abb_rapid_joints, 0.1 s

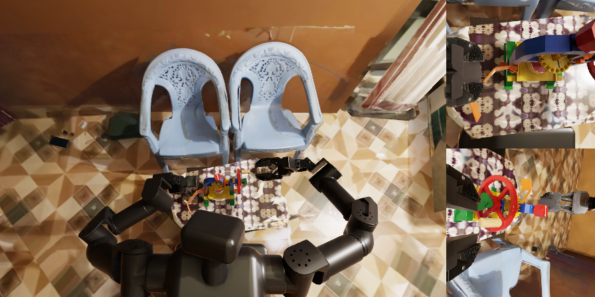R joints -60 -64 86 -82 -44 -24 53, 442 -179 290, 5 87 -49, 98 4 17, 35. L joints -25 52 -47 -133 -21 62 -74, 357 162 225, 10 -30 -95, -100 -4 -9, 0. Camera 35 -27 1405, 43 2 -90, 2 -100 -1
T_ROB_R: MoveAbsJ [-60.5,-64.5,85.7,-82.4,-43.6,-23.9,53.4], vmax, fine, tool0;
T_ROB_R: g_MoveTo 34.9;
T_ROB_L: MoveAbsJ [-25.5,52.1,-46.5,-132.5,-21.4,61.5,-74.1], vmax, fine, tool0;
T_ROB_L: g_MoveTo 0.0;

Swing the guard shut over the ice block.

T_ROB_R: g_MoveTo 33.7;
T_ROB_L: MoveAbsJ [-20.3,52.1,-40.5,-120.5,-13.5,47.1,-69.5], vmax, fine, tool0;
